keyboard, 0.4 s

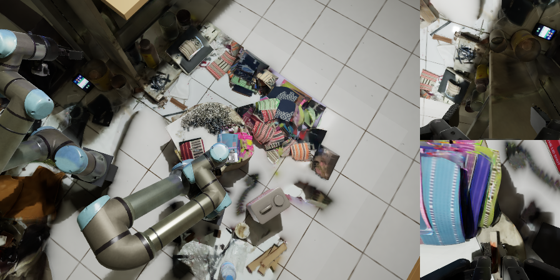R 31 1325 198, 0 100 -1, 9 -1 -100, 10. L -525 917 567, 17 87 46, -95 2 31, 88. Camera 1349, 0 97 24, 100 0 0

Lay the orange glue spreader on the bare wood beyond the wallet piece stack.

R> r19 x10
